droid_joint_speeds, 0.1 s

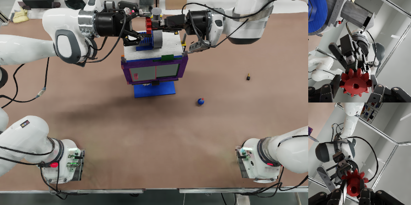R joints 26 -5 10 -125 111 112 111, 380 20 525, -13 99 7, -53 -13 83, 24. L joints 48 81 -104 -139 27 176 -72, 377 41 527, -10 -99 6, 50 0 87, 56. Camera -51 23 935, 35 0 -94, 0 -100 -1

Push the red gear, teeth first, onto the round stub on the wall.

[0.00, 0.00, 0.00, 0.00, 0.00, 0.00, 0.00, 1.00, 0.00, 0.00, 0.00, 0.00, 0.00, 0.00, 0.00, 0.75]
